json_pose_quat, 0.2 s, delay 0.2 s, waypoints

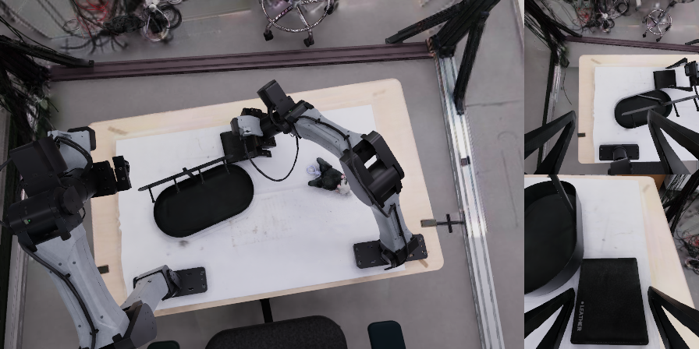R 374 53 35, -7 73 -68, 100 10 0, 98. L 273 352 308, 46 -1 -89, 1 -100 2, 98. Camera 74 40 1040, 19 -3 -98, -15 -99 0
{"right": {"position": [0.374, 0.053, 0.035], "rotation": [0.299, -0.616, -0.677, -0.270], "gripper": 0.098}, "left": {"position": [0.273, 0.352, 0.308], "rotation": [0.009, 0.971, 0.008, 0.238], "gripper": 0.098}}

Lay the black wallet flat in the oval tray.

{"right": {"position": [0.372, 0.053, 0.015], "rotation": [0.302, -0.615, -0.680, -0.263]}}
